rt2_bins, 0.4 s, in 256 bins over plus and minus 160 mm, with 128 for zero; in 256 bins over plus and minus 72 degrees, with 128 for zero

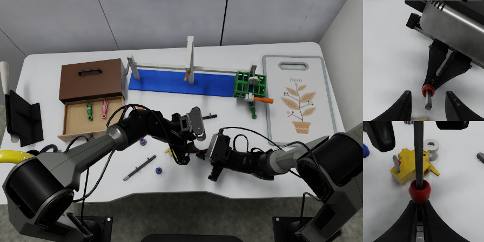R 233 -32 38, 30 77 -56, 93 -36 0, 5. L 243 -6 117, -1 -51 -86, -98 -15 9, 34. Camera 3 -5 844, 40 4 -92, 0 -100 -4

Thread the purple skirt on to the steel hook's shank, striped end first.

0 128 128 128 128 128 128 255 129 133 147 128 128 128 168
